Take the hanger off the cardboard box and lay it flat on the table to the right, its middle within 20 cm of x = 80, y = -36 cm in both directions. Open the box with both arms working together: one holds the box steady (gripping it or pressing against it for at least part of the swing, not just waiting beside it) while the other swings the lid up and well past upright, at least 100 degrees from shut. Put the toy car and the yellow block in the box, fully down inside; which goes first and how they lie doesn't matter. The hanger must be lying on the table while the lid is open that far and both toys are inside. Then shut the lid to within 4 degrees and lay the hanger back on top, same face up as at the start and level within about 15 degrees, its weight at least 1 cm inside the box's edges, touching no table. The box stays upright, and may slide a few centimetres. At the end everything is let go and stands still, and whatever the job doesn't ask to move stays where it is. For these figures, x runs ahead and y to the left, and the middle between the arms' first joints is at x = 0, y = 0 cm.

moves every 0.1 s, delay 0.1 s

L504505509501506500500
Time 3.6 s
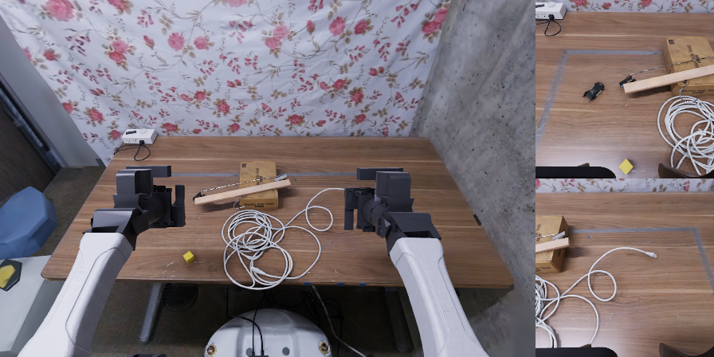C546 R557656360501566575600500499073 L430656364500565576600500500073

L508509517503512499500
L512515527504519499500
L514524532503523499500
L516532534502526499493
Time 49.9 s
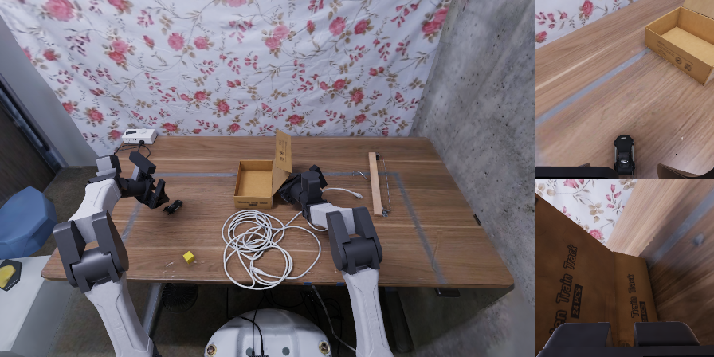C546 R500699430453531582544589491000 L401687410547559565576510436071

L488522496498504501500
L494522497499503500500
L496520498499503499500
L497518498499503499500
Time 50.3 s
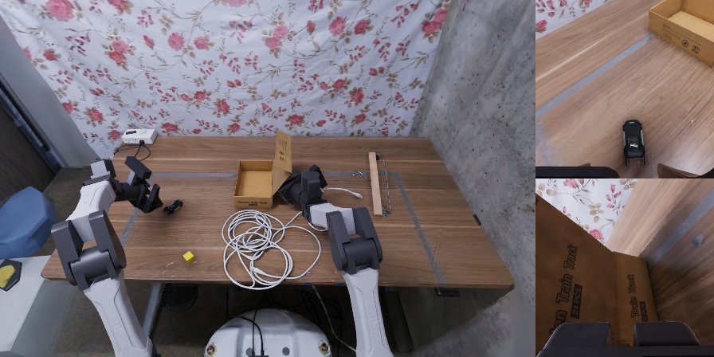C546 R500699430453532582544589491000 L397691409546561564575512435071

L496519498
R500497501 L496519499
R500497502 L496519499499502498500
R500497502 L496517499
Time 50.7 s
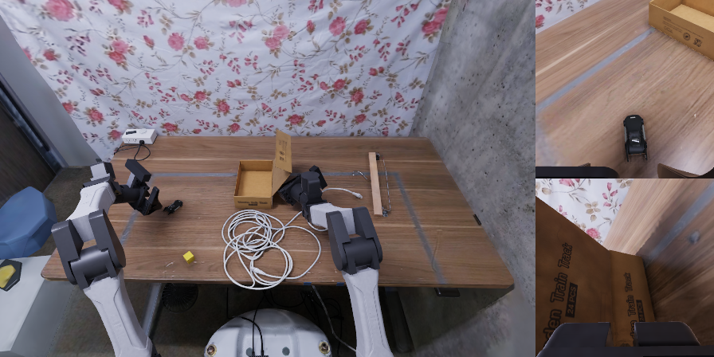C546 R500700429453533582545589490000 L396694409546562563575511434071

R500497502 L497514500
R500497502 L498511500
R500497502 L500509501
R500497502 L501508501
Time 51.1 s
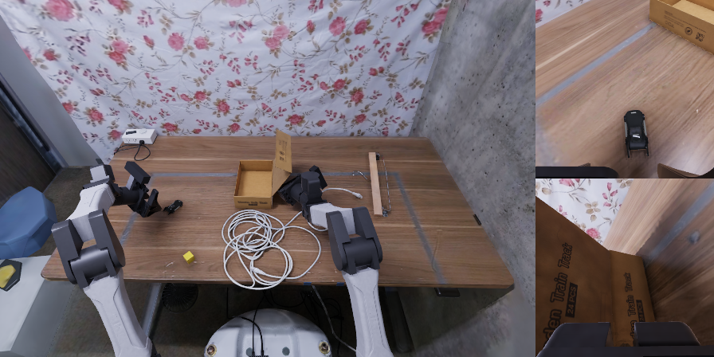C546 R500700429453533582545589490000 L395696409546562563575511434071

R500497502 L501508501
R500497501 L501508501
R500497501 L500507501
R500498501 L499504501
hold
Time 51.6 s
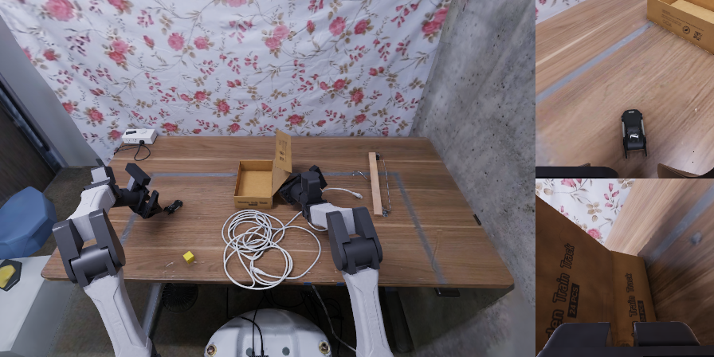C546 R500699430453532582544589491000 L395698409548562562574509433071

L500499502
L500498502
hold
hold
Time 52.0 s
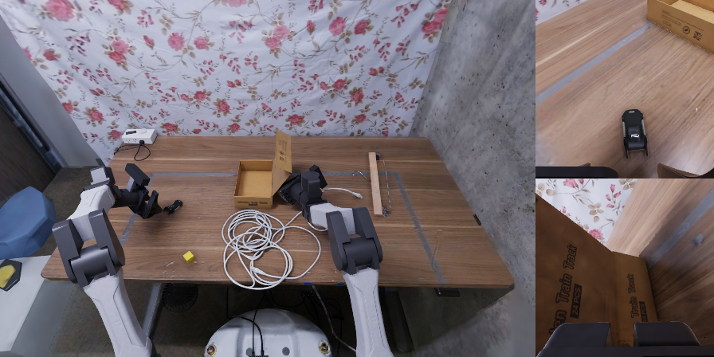C546 R500699430453532582544589491000 L395698409548561562574510433071

hold
hold
L511507507497497498500
L522514513494495496500
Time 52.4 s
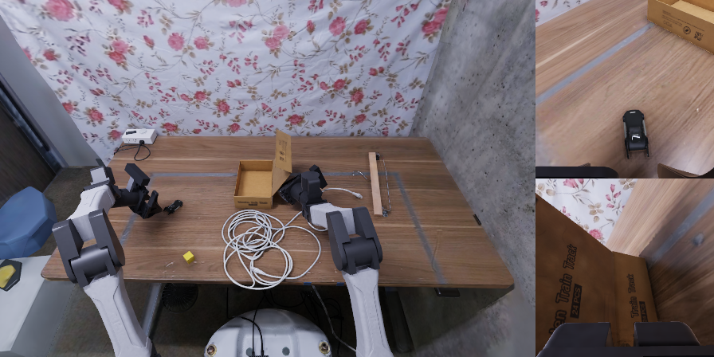C546 R500699430453532582544589491000 L395698409548561563574510433071

L523517515493494496500
L525521516492494497500
L519519516494494498500
L511513516496493500500
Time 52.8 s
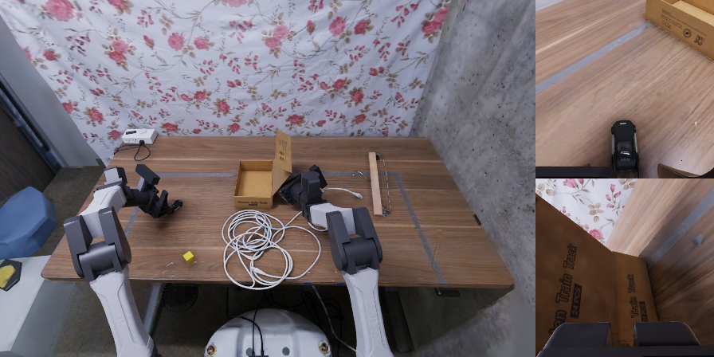C546 R500699430453532582544589491000 L403704412550562560575502434071

L505507516498493501500
L502505514499494501500
L501505513500496501500
L501506511500497502500
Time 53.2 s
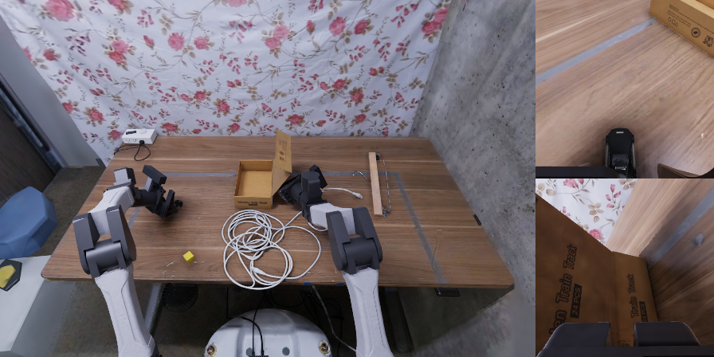C546 R500699430453532582544589491000 L405708415549563560578499437071

L501507510499497502500
L503507510499497502500
L503506510
L503505510
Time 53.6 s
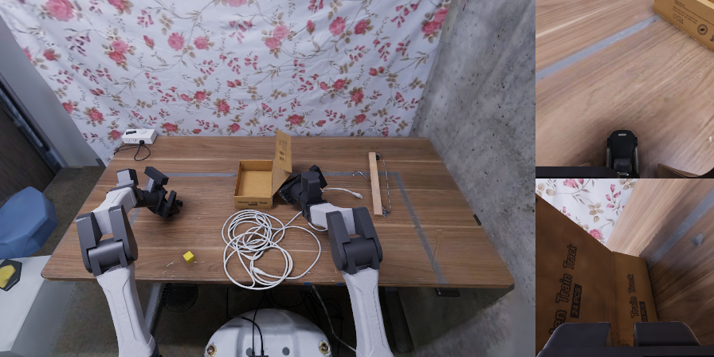C546 R500699430453532582544589491000 L406711416549564560578499438071

L501502509
L500500507
L500499506
L500500505
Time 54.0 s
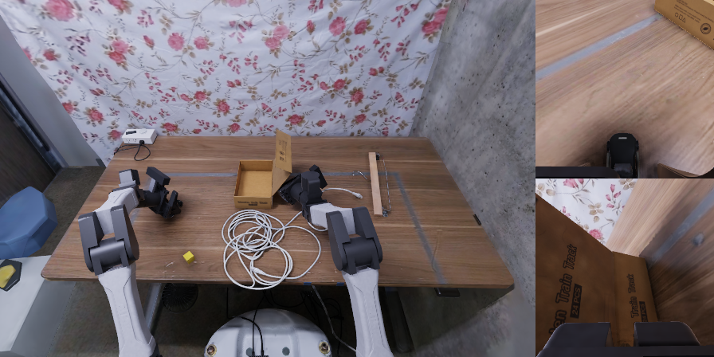C546 R500699430453532582544589491000 L406712417548564560578499438071

L500500505
L501500505
L501500504
L501499503
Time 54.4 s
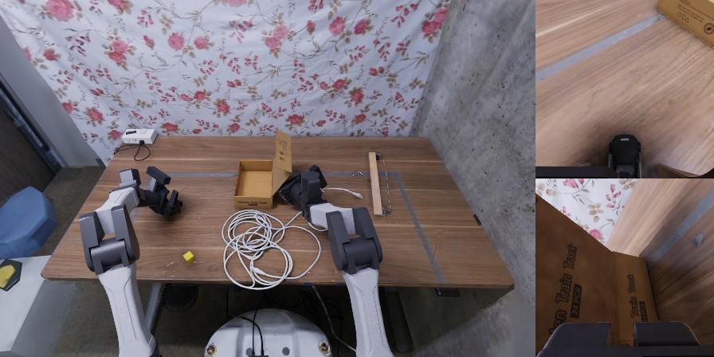C546 R500699430453532582544589491000 L406712418547564561579500439071

hold
hold
hold
hold
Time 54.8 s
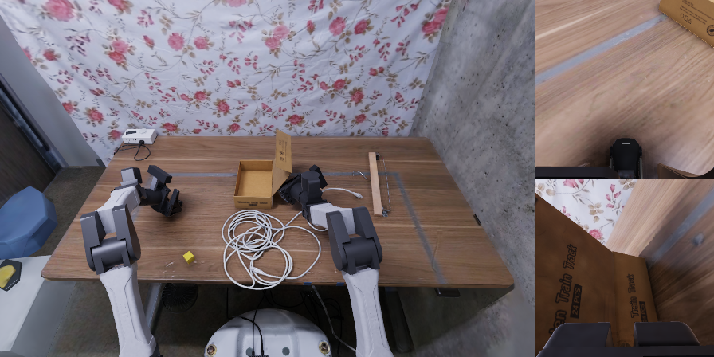C546 R500699430453532582544589491000 L407711419546565561580500439071

hold
L499501499500501500460
L499500499500501500460
L500500499500501500460
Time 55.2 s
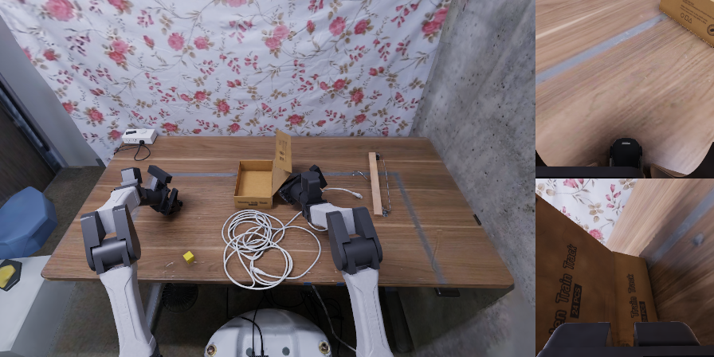C546 R500699430453532582544589491000 L406712419546565561580500440046

L500500499500500500465
L500500498500500499469
L500500498500500500469
L500500499500501500469
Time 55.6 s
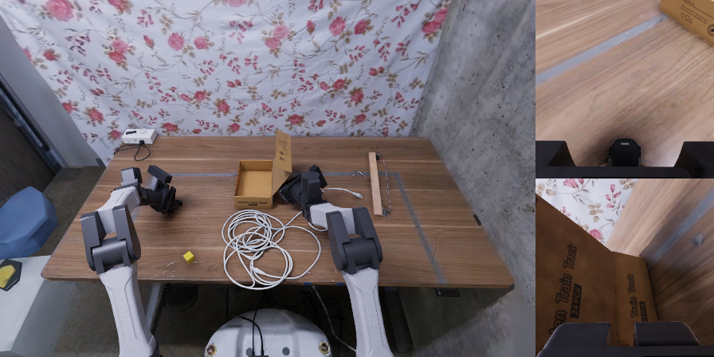C546 R500699430453532582544589491000 L406712419546565561580500439032

L500481500504501501490
L500461502508501502490
L500440504512501503490
L500419506516501505490
L500425505515501504490
L513426508515499503490
L527434510513498501490
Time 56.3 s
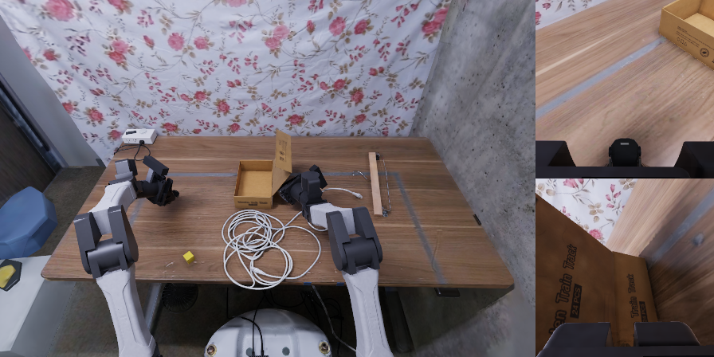C546 R500699430453532582544589491000 L406698421544560567579509440032

L540451511510497499490
L549462512508496498490
L550470512506495497490
L531474508505494498490
